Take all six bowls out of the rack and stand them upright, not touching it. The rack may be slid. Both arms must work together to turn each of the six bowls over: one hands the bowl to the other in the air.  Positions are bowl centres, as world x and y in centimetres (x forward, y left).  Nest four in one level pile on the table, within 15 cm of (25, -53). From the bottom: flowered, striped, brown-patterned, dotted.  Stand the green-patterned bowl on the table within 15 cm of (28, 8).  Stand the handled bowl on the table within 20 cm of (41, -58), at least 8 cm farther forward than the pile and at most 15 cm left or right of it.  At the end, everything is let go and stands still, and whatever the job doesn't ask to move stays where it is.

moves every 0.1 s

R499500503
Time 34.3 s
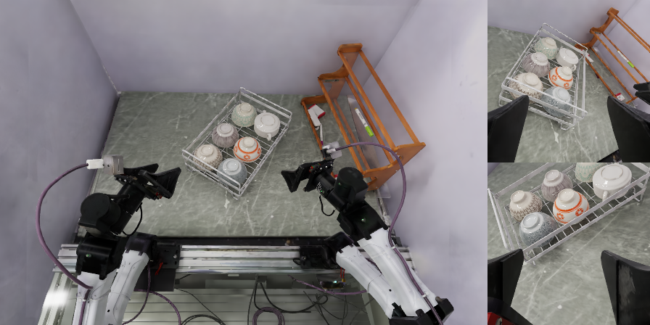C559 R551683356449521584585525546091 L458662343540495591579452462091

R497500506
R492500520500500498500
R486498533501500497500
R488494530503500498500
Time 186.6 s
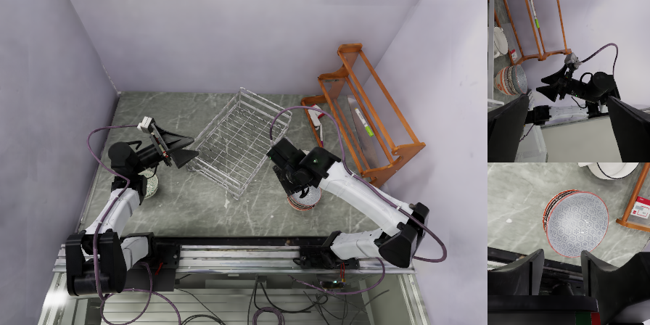C559 R554698348508588547587471539045 L474670365584491553499401484091

R509483488497499499505
R507489490
R504492493
R502492495
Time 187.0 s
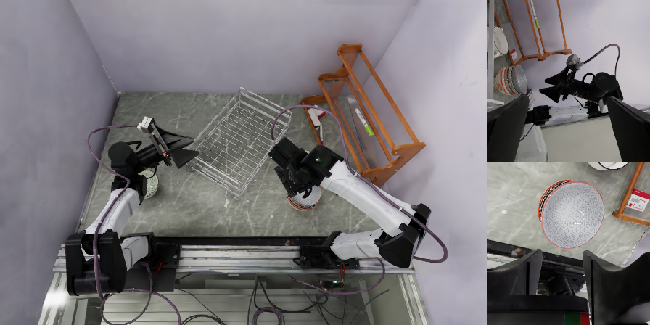C559 R556696346511589545586469540049 L474670365584491553499401484091

R500492496
R500492496
R500492496
R500492496
R500492496
R500492496
R499492497
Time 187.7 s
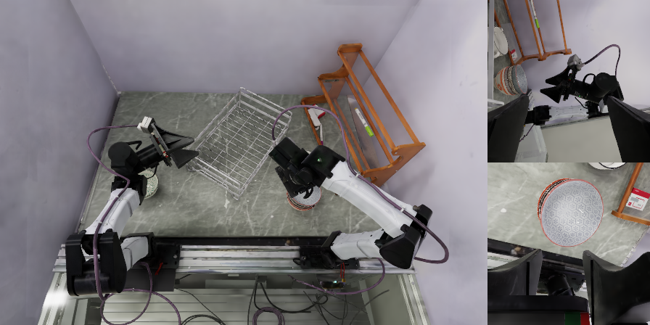C559 R557694345510589545586470540049 L474670365584491553499401484091

R499494498
R498498498
R498501498
R498501498
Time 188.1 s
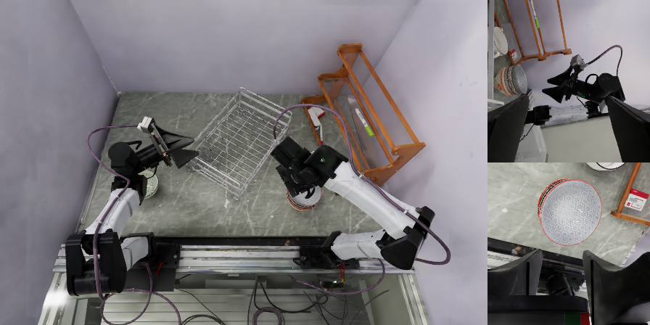C559 R557693345509588546586470540049 L474670365584491553499401484091

R498501499
R498501499
R498501499
R498501499
R498501499
R498501499
R498501499
R498501499
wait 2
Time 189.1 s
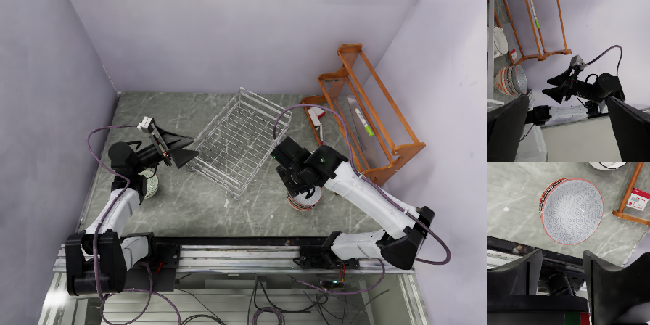C559 R556693345509589545587471541049 L474670365584491553499401484091

hold
hold
hold
hold
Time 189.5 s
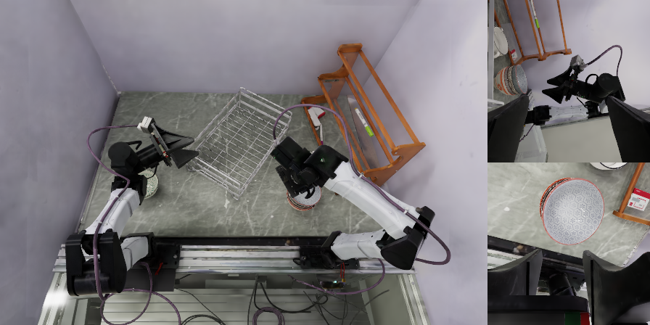C559 R556693345508589545587471541049 L474670365584491553499401484091

hold
hold
hold
hold
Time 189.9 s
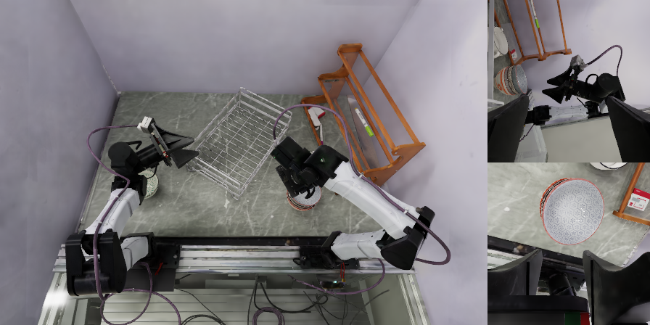C559 R556693345508589545587471541049 L474670365584491553499401484091

hold
hold
hold
hold
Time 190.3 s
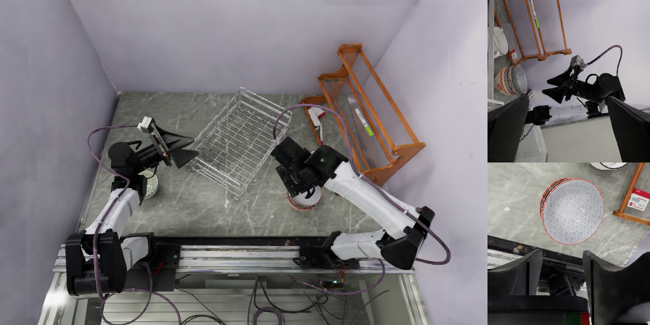C559 R556693345508589545587471541049 L474670365584491553499401484091

done
